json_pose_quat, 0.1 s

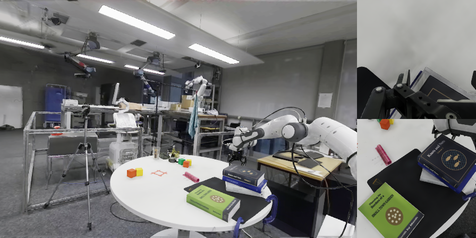R 742 -348 95, 11 -13 -99, -75 -66 0, 87. Camera 68 939 549, 73 -67 -7, -67 -74 8
{"arm": {"position": [0.742, -0.348, 0.095], "rotation": [0.037, 0.908, -0.409, 0.078], "gripper": 0.087}}

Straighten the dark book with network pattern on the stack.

{"arm": {"position": [0.741, -0.347, 0.098], "rotation": [0.037, 0.909, -0.409, 0.077], "gripper": 0.088}}
